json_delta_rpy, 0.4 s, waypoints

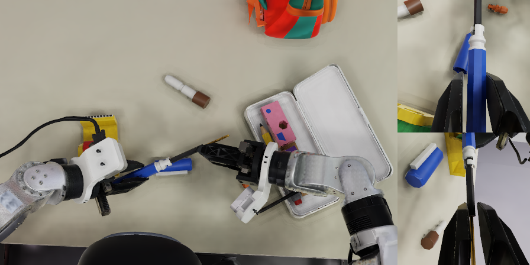R 276 -39 78, 18 95 -26, -2 27 96, 7. L 239 60 54, 27 -78 -56, -91 -39 10, 16. Camera 60 -42 913, 28 2 -96, 6 -100 0

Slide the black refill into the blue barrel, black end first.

{"right": {"position": {"x": -13.8, "y": 31.3, "z": -8.7}, "rotation": {"roll": 0.0, "pitch": -0.1, "yaw": 0.2}, "grip": 0.00}, "left": {"position": {"x": 0.1, "y": 0.0, "z": 0.0}, "rotation": {"roll": -0.1, "pitch": -0.1, "yaw": 0.0}, "grip": 0.00}}
